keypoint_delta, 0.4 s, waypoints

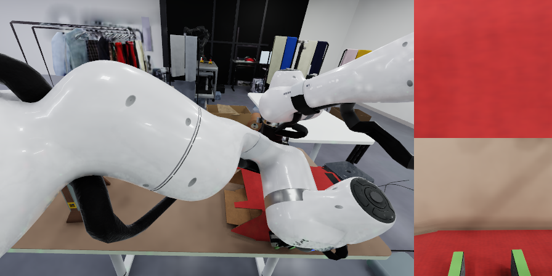R 256 414 573, 0 100 1, 100 0 -1, 44. L 256 518 304, 0 94 34, 100 0 0, 37. Camera 532, 3 49 87, 100 -6 0

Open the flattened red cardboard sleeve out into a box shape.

R507501488494499500503500501 L508501495494495514503495513
